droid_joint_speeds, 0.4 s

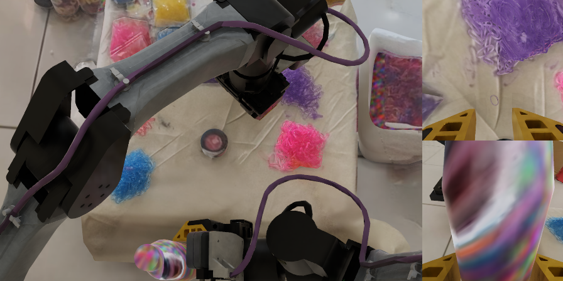R joints 66 100 18 61 -24 -13, 90 57 288, -2 95 -32, 100 5 8, 47. L joints -45 137 119 -70 0 0, 336 -22 258, 2 -3 -100, -70 -72 1, 26. Camera 1 3 1080, 31 3 -95, 6 -100 -1

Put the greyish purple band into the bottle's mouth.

[0.00, 0.00, 0.00, 0.00, 0.00, 0.00, 0.96, 0.00, 0.10, 0.00, 0.01, -0.01, -0.01, 0.72]
